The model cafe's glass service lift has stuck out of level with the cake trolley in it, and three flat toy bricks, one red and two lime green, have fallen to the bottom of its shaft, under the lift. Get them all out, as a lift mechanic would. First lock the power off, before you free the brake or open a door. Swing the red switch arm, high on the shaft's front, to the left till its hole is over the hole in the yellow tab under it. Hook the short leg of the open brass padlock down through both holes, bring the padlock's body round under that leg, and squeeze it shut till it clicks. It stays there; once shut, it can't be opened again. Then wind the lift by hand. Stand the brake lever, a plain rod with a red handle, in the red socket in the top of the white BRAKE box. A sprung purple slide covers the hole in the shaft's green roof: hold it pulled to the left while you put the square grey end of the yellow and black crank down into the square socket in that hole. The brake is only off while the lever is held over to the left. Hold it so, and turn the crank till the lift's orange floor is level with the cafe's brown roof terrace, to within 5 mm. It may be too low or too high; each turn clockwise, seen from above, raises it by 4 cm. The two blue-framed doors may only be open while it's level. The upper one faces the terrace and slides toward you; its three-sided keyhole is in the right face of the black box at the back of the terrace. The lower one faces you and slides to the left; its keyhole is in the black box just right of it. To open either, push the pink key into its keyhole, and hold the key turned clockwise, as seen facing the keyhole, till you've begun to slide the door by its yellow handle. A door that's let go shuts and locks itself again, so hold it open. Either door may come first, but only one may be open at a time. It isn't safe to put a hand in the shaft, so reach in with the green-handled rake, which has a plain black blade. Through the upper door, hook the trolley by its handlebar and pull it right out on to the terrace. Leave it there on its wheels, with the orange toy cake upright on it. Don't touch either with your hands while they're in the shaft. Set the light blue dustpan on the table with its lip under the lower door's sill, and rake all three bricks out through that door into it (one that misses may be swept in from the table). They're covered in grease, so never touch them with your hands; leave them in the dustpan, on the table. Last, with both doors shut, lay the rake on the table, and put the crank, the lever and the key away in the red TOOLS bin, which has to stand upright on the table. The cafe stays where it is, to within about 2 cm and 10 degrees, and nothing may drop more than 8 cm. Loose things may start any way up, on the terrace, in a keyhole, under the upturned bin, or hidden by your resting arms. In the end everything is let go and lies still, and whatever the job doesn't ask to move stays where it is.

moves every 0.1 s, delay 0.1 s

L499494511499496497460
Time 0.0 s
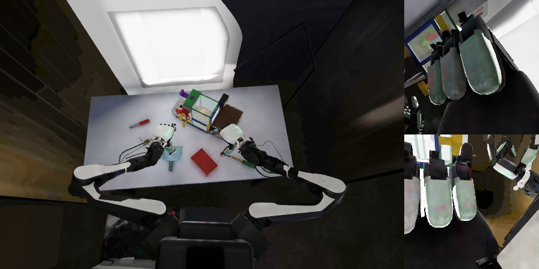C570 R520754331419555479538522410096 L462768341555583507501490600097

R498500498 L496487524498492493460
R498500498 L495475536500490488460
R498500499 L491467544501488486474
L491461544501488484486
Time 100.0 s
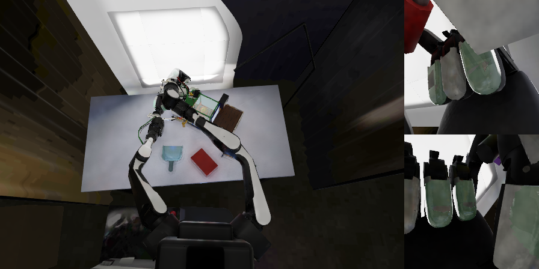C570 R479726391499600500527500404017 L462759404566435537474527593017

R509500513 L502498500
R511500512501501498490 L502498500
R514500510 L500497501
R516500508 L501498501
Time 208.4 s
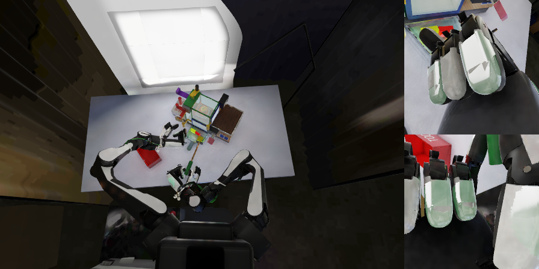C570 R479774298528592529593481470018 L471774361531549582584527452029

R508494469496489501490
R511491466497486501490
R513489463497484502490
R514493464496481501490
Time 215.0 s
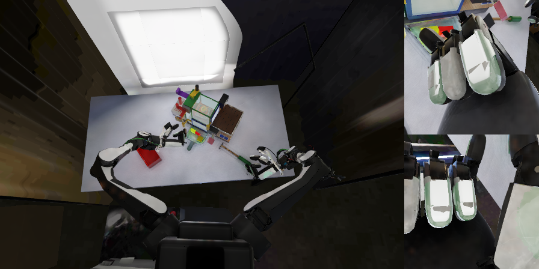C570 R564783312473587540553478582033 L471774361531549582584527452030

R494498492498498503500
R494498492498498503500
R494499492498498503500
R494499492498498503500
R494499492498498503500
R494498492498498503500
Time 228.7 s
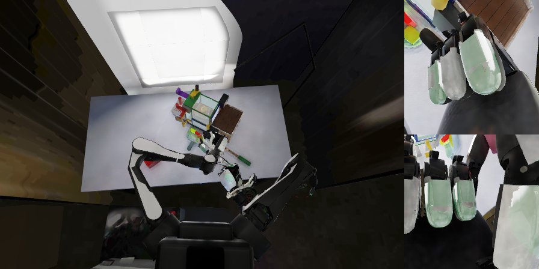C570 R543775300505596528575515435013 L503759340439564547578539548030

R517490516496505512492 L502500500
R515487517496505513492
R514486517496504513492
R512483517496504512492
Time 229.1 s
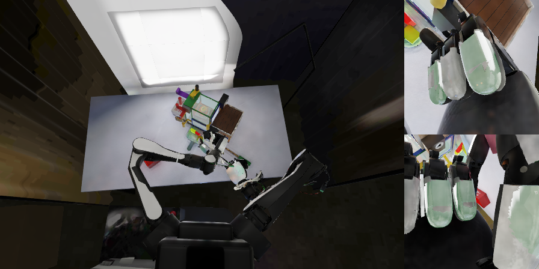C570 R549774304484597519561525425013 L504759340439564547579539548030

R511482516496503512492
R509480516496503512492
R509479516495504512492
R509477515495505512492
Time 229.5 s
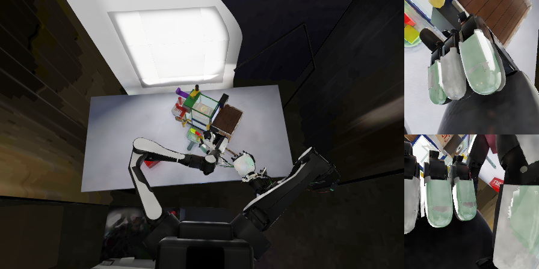C570 R551769309461591513548532418013 L504759340440564547579539548030

R510475516495505511492
R510474516495506511492
R511473517496507510492
R512473519496508511492
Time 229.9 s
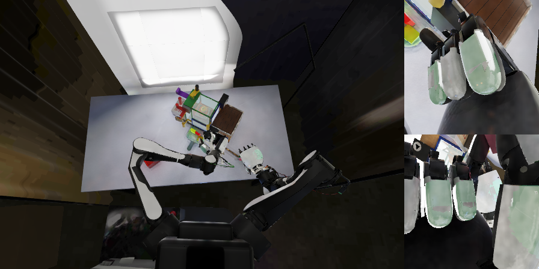C570 R553761313441581509531532410013 L504759340440564547579539548030

R512474520497508511492
R514477522498509511492
R514480523498510512492
R515485525498511512492
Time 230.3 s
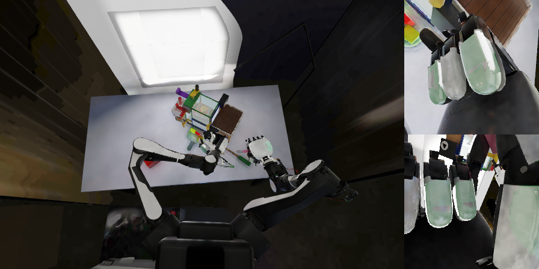C570 R558752321427567515511532406013 L504759340440564547579539548030

R514488526498511513492
R511492528498511515492
R510496529498510516492
R506500530498509517492
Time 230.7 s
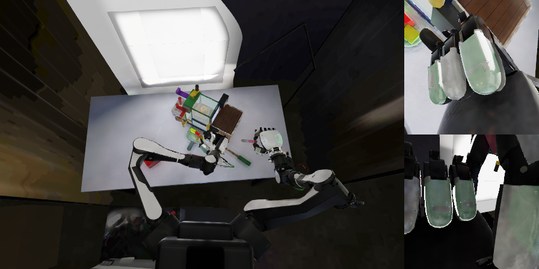C570 R565746332420553528488531406013 L504759340440564547579539548030

R503506531497509517492
R497510533496508519492
R490513534495506520492
R487512520496502513492
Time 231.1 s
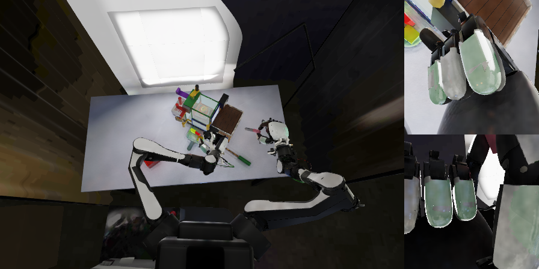C570 R571746345415534541467525409013 L504759340440564547579539548030

R481511520497500514492
R479512526496501517492
R482511520496501512492
R475508520496500513492
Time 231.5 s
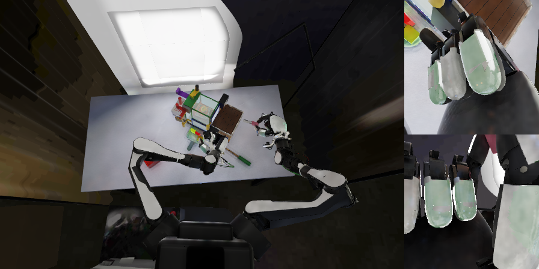C570 R570748355413519546457517411013 L504759340440564547579539548030

R470507525495500517492
R474506520497499514492
R471503518498497512492
R471504516497497511492
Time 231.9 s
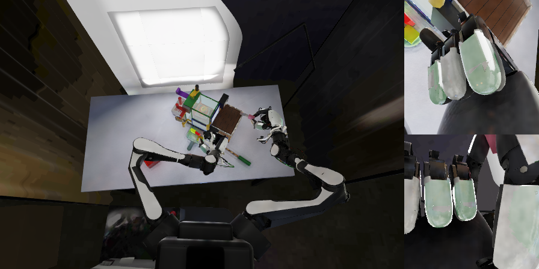C570 R566749365413505549451507413013 L504759340440564547579539548030

R472502515497497510492
R473502511497497509492
R474502507498496506492
R476503504499496503492
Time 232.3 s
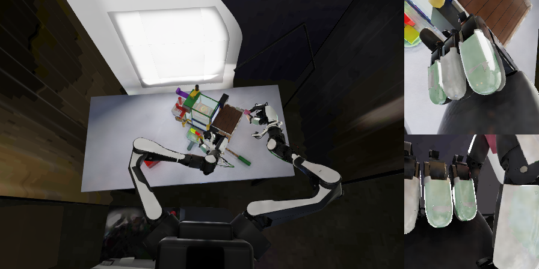C570 R561748371414496550450500413013 L504759340440564547579539548030

R478503502499496502492
R480503500498496501492
R481503500498497501492
R481502500499497502492
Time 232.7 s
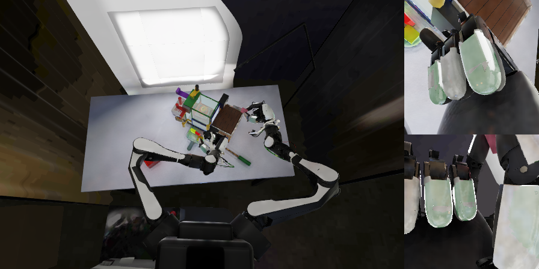C570 R558748373413495550450500413013 L504759340440564547579539548030

R481501500499496502492
R484503499499496501492
R487503497499497500492
R489504496498497500492
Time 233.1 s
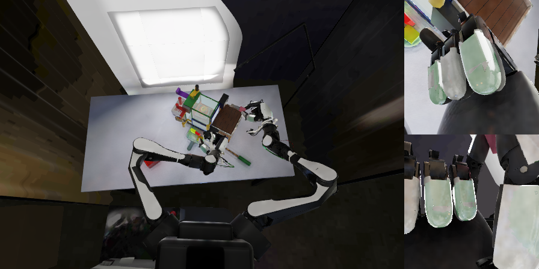C570 R555748375413493550450499413013 L504759340440564547579539548030

R489503496498497500492
R489503495499496500492
R489503495499496500492
R489504495499497500492
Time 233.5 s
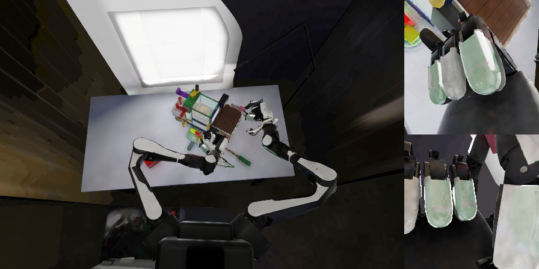C570 R555748375413493550450499413013 L504759340440564547579539548030

R490504495498497500492
R490505495498497500492
R490504495498496500492
R489504495499496500492
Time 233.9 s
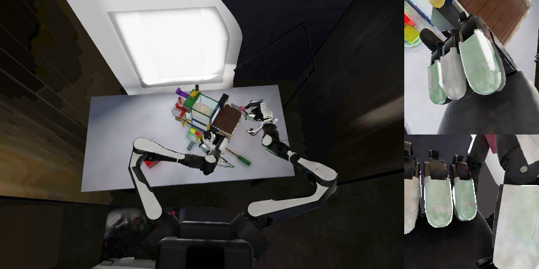C570 R555748375414493550450499413013 L504759340440564547579539548030

R490504495499497500492
R491505495498497499492
R490505495498497499492
R489504495499497500492
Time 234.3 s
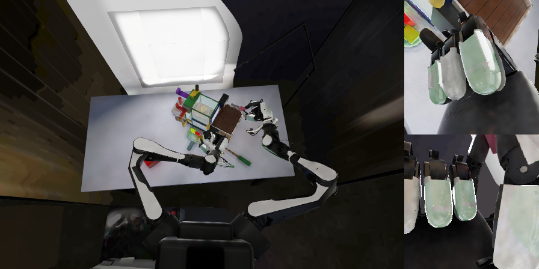C570 R555748375414493550450499413013 L504759340440564547579539548030

R489503495499496500492
R490504495498496500492
R490505494498496500492
R490504495498497500492
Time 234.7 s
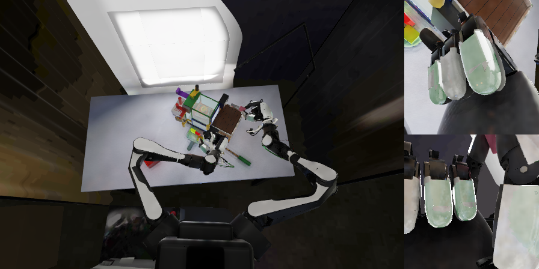C570 R555748375413493550450499413013 L504759340440564547579539548030

R491504495499497499492
R490504495499497500492
R490504495498497500492
R490504495498497500492
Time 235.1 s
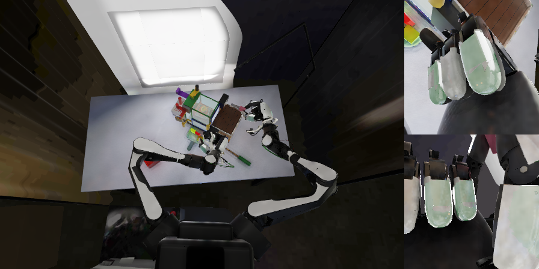C570 R555747375414493550450499413013 L504759340440564547579539548030

R490504495499496500492
R490504495499496500492
R490505495498497499492
R491504495498497499492
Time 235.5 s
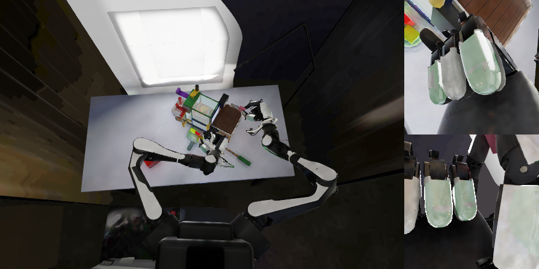C570 R555747375413492549450499413013 L504759340440564547579539548030

R490503495498497500492
R489503495499497500492
R489503495499496500492
R489504495499496500492
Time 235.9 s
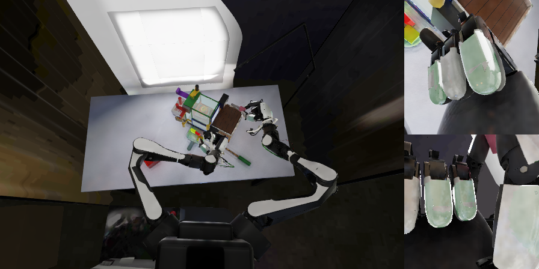C570 R555748375414493550450499413013 L504759340440564547579539548030

R490505495498497500492
R490505494498497500492
R490504495498497500492
R490504495499496500492
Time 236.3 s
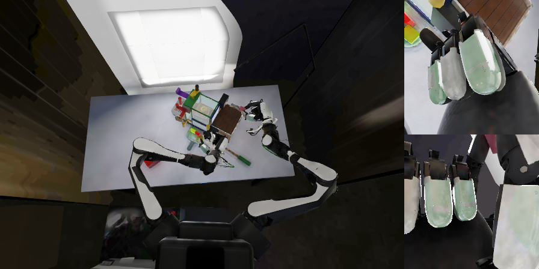C570 R555748375414493550450499413013 L504759340440564547579539548030

R490504495499496500492
R490505494498497499492
R491505495498497499492
R490503495499497500492
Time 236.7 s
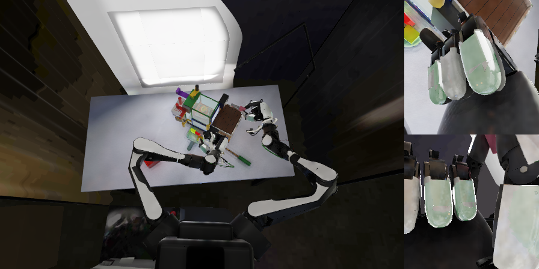C570 R555748375414493550450499413013 L504759340440564547579539548030

R490504495498497500492
R490504495498496500492
R489504494499496500492
R490504495499497500492
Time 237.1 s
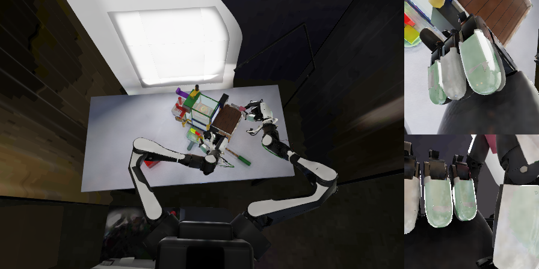C570 R555748375414493550450499413013 L504759340440564547579539548030

R490505495498497500492
R490504495498496500492
R490504495498496500492
R490504495499497499492
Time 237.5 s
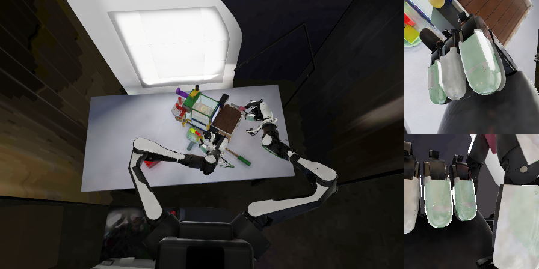C570 R555748375413493550450499413013 L504759340440564547579539548030

R490504495499497499492
R490504495498497500492
R490505494498497500492
R490504495499496500492
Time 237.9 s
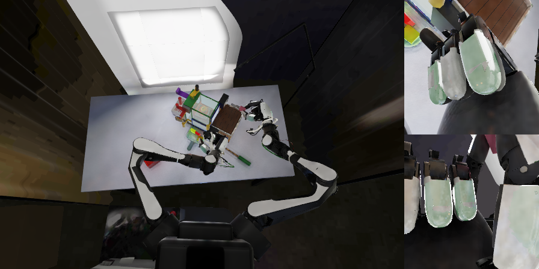C570 R555748375414493550450499413013 L504759340440564547579539548030

R490504495499496500492
R490505494498497499492
R491505495498497499492
R490504495498497500492
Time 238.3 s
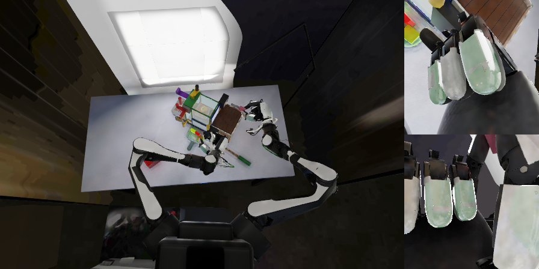C570 R555748375414493550450499413013 L504759340440564547579539548030

R489504495498497500492
R489504495499496500492
R489503495499496501492
R490504494498497500492
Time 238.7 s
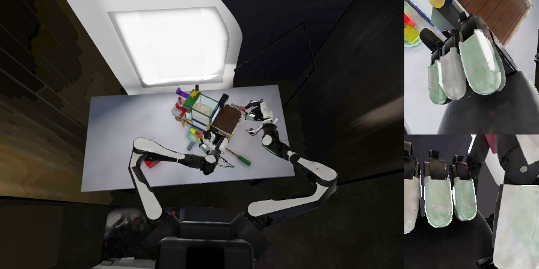C570 R555747375414493550450499413013 L504759340440564547579539548030

R487504497498496500492
R484503499498496500492
R481502500497496500492
R479501501497495501492
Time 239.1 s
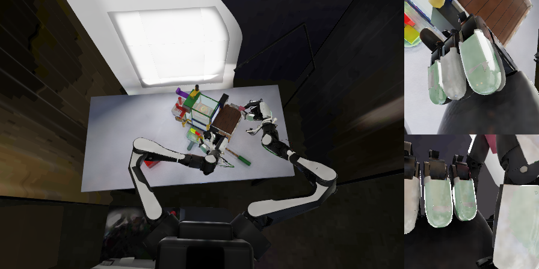C570 R554748376413494550450498413013 L504759340440564547579539548030

R478499501498495502492
R478500501498495501492
R481501499498496501492
R484500498499496501492
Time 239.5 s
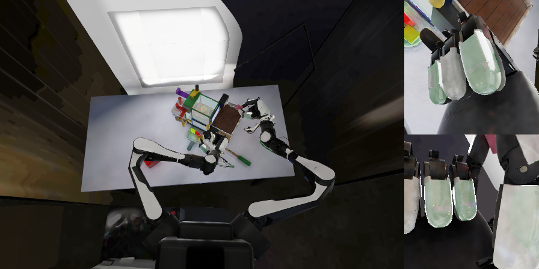C570 R551748378413495549451496413013 L504759340440564547579539548030

R487501496499496501492
R486502497499496500492
R485502498499496500492
R483502498499496500492
